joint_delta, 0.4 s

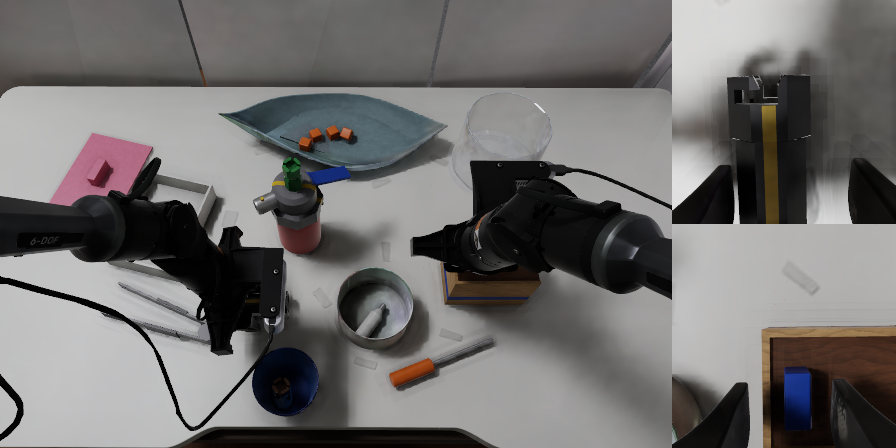R joints 27 90 -43 -21 32 43, 288 -192 107, 32 1 -95, 2 -100 -1, 35. L joints -31 112 -48 -33 27 86, 243 87 27, -1 -29 -96, -100 -2 2, 48. Camera 0 -28 706, 48 0 -88, 1 -100 0

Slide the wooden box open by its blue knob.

R491518512490471507501 L494519498481468515499
